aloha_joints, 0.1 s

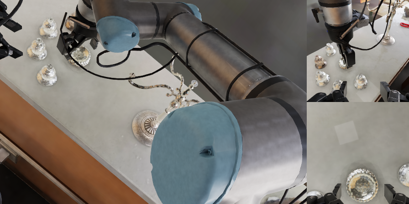R joints 115 -54 85 -121 -90 -21, 562 -13 37, 0 0 -100, -73 69 0, 78. L joints 53 -83 133 -180 -112 -155, 447 122 161, 24 -67 -71, -94 -34 0, 63. Camera 0 -1 847, 50 -25 -83, 15 -92 36
[0.918, -1.450, 2.326, -3.147, -1.963, -2.710, 0.71, 2.007, -0.946, 1.489, -2.113, -1.571, -0.374, 0.90]

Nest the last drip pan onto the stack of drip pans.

[0.918, -1.450, 2.326, -3.147, -1.963, -2.710, 0.71, 1.989, -0.971, 1.495, -2.095, -1.571, -0.393, 0.89]
